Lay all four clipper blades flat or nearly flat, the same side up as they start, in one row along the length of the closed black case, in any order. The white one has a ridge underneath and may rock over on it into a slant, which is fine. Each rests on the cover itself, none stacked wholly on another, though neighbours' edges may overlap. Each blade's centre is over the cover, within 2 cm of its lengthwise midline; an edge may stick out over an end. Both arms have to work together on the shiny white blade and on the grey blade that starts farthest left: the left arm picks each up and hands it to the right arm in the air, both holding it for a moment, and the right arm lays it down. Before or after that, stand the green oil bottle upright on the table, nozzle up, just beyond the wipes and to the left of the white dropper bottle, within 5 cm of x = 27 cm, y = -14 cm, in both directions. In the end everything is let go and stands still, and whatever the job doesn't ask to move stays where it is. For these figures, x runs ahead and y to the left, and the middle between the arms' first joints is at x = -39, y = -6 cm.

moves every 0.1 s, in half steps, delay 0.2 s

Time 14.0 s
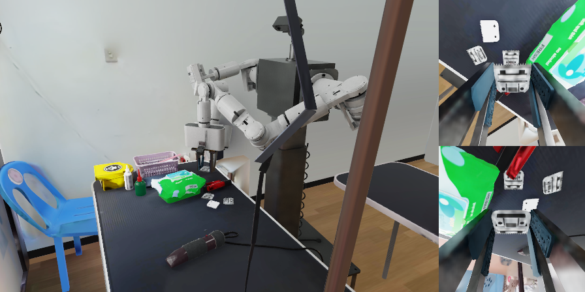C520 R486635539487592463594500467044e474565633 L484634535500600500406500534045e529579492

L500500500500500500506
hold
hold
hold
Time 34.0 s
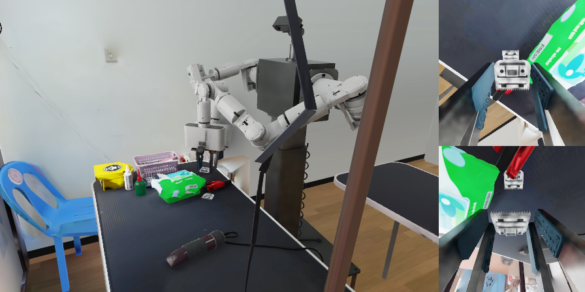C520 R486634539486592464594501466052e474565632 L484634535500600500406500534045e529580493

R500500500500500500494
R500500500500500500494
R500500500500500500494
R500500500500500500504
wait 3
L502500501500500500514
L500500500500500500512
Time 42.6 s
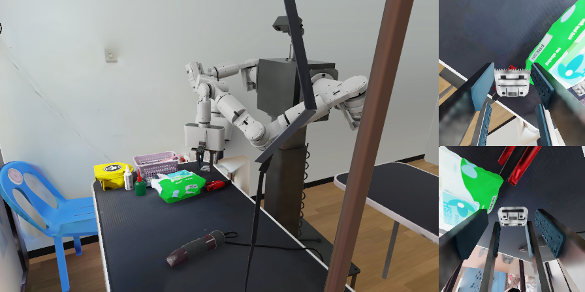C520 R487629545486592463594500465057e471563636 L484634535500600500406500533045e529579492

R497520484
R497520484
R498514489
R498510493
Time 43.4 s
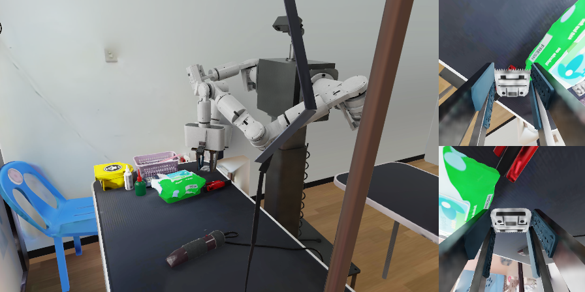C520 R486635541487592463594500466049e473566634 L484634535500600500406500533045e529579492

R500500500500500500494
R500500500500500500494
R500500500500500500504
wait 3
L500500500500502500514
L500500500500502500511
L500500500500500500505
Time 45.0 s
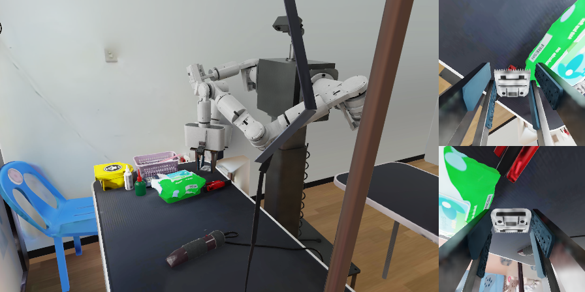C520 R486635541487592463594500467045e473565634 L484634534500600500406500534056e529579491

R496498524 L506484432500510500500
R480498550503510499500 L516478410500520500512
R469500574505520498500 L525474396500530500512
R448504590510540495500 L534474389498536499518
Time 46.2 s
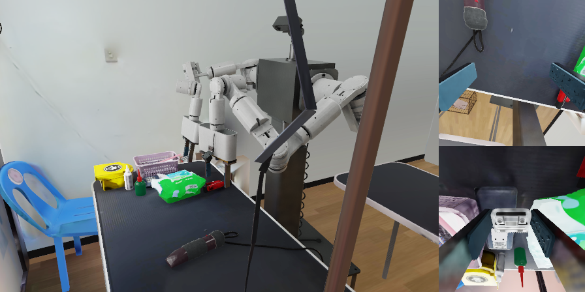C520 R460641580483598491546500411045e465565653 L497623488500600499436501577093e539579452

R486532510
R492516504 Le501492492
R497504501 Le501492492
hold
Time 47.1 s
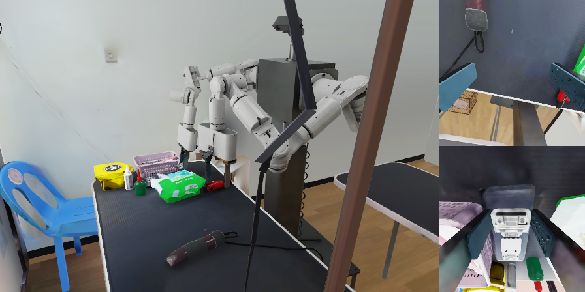C520 R455650583484598492543500410045e465570657 L496622488500600500436500577093e539578451

R500530500
R500532500
R500530500
R502520501
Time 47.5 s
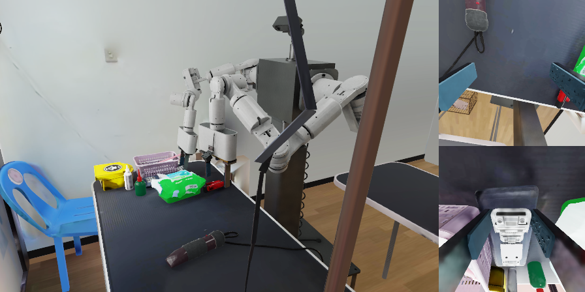C520 R455655583484598492542500409045e465572657 L497622488500600500436500577093e539578451

R502510501
hold
hold
hold
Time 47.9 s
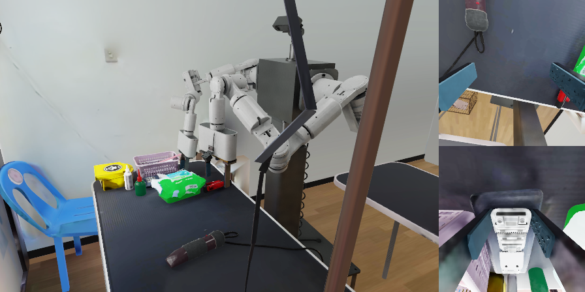C520 R455658583484598492543500410045e466574657 L497622488500600500436500577093e539578451

hold
R500500500500500500514
R500500500500500500512
R500500500500500500506
hold
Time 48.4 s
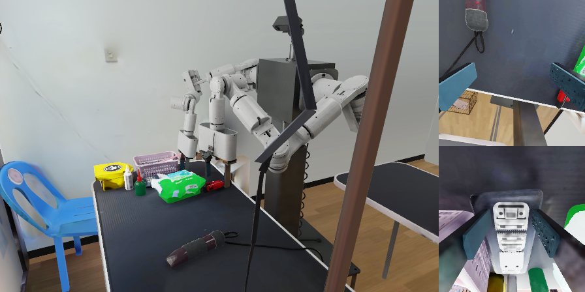C520 R455659583484598492543500410050e466574657 L497622488500600500436500577093e539578451

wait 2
R502492501
R502482501
R507462505
R512444509
R515424518
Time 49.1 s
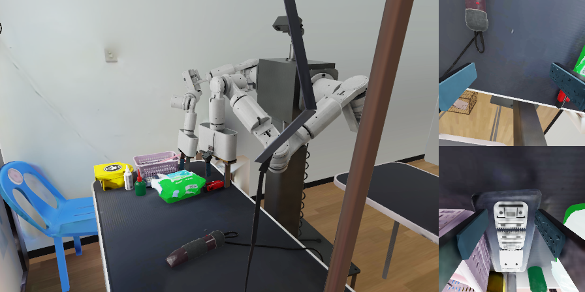C520 R456656583484598492543500410057e465573657 L496622488500600500436500577093e539578451

R521412525
R522410538
R523414549
R518430568502500501518
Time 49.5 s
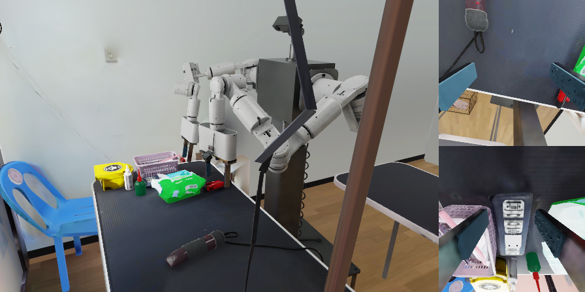C520 R460640588484598492543500410057e463565661 L496622488500600500436500577093e539578451

R515444582502500501518
R512460585500500500523e495486577
R509472582500500500514e499492578
R505486562500502500512
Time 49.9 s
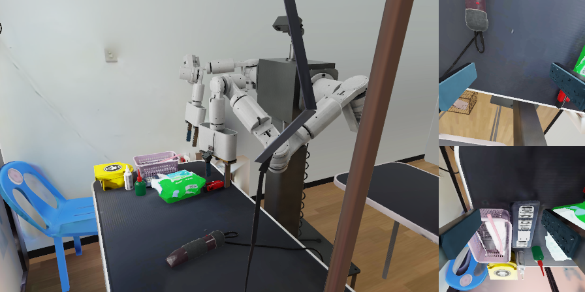C520 R464626602484598493543500410078e461557672 L496622488500600500436500577093e539578451

R503490539500502500506
R500494517
R501498504
hold
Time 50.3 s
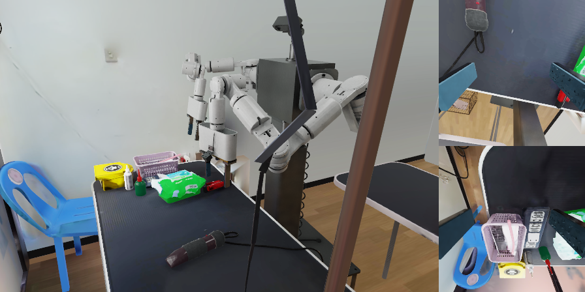C520 R465623613484599493543500410093e461556683 L496622488500600500436500577093e539578451

hold
hold
hold
hold
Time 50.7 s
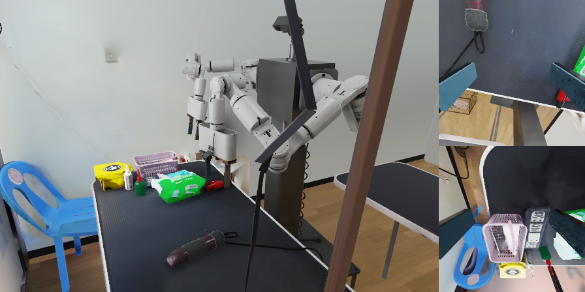C520 R465623613484599493543500410093e461555683 L496622488500600500436500577093e539578451

hold
hold
hold
hold
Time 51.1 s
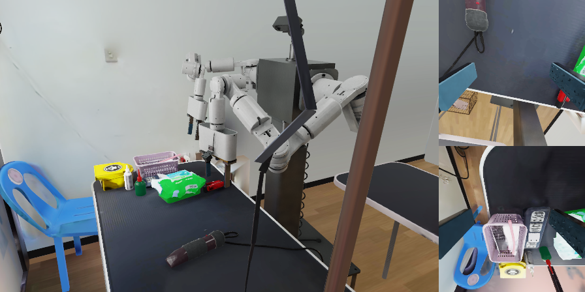C520 R465623613484599493543500409093e461555683 L496622488500600500436500577093e539578451

hold
hold
hold
hold
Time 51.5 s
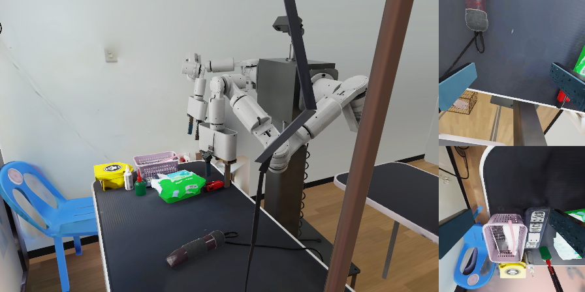C520 R465623613484599493543500409093e461555683 L496622488500600500436500577093e539578451

done
